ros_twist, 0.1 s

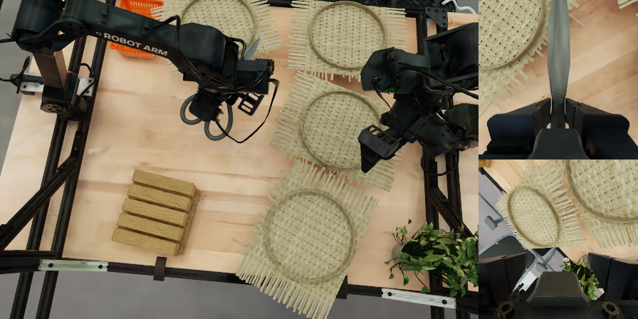R -120 -225 211, -56 16 -82, 53 -69 -50, 79. L 48 75 114, 33 -8 -94, -46 -89 -8, 16. Camera -305 20 829, 25 2 -97, 9 -100 1

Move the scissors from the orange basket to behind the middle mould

right_twist: {linear: {x: 0.000, y: 0.000, z: 0.000}, angular: {x: 0.00, y: 0.00, z: 0.00}}
right_gripper: {position: 0.080}
left_twist: {linear: {x: -0.193, y: -0.124, z: -0.120}, angular: {x: 0.01, y: 0.42, z: 0.05}}
left_gripper: {position: 0.000}
